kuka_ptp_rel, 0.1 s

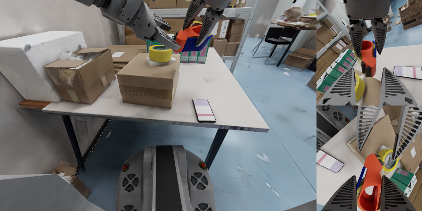R joints 84 -32 -148 -108 49 -3 51, 295 -105 1065, 48 19 -85, 67 55 50, 70. L joints -73 61 139 -136 -85 22 -2, 266 -27 1066, 59 -66 -47, -78 -31 -54, 79. Base. Camera -233 27 1162, 78 0 -63, -1 -100 -2

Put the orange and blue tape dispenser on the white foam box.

R: GRIP(29.3)
L: PTP_REL {A1 2.76, A2 -3.10, A3 -1.14, A4 1.98, A5 -0.30, A6 -1.91, A7 1.84}
L: GRIP(80.4)
